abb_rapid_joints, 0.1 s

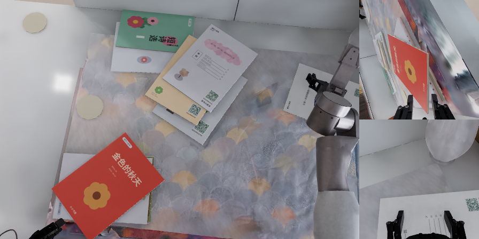R joints 33 16 -12 -65 40 45 -35, 646 -347 28, 66 -25 -71, -37 -93 -2, 70. L joints 0 108 89 -120 41 13 50, 181 314 56, 67 -53 -53, -38 38 -85, 33. Camera 163 19 962, 33 3 -94, 10 -99 0
T_ROB_R: MoveAbsJ [32.5,15.5,-11.7,-65.3,40.5,44.7,-35.2], vmax, fine, tool0;
T_ROB_R: g_MoveTo 70.2;
T_ROB_L: MoveAbsJ [-0.1,107.9,89.3,-119.8,41.3,12.8,50.0], vmax, fine, tool0;
T_ROB_L: g_MoveTo 32.7;

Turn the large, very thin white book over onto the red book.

T_ROB_R: MoveAbsJ [44.3,18.0,-17.1,-47.6,38.2,42.3,-23.7], vmax, fine, tool0;
T_ROB_R: g_MoveTo 70.0;
T_ROB_L: g_MoveTo 33.0;
